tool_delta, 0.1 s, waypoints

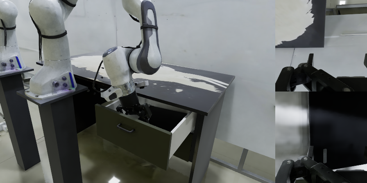R 16 450 688, 32 95 1, 86 -29 -42, 88. L -612 -52 1437, 28 87 40, -82 -1 58, 88. Camera 665, 1 39 92, 100 -3 0

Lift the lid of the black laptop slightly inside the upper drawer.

R499489505499499501501 L500500500500500500501
